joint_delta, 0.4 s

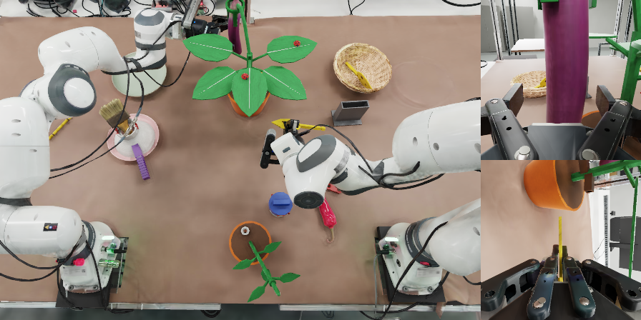R joints 31 3 32 -144 -95 129 60, 360 -127 180, 85 2 -53, 53 -13 84, 4. L joints 0 66 -32 -60 -65 108 121, 671 44 235, -21 -98 0, -98 21 0, 75. Camera -84 17 1053, 35 1 -94, 0 -100 -1

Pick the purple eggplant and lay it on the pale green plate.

R449382439423536623443496 L503499496501509493497499
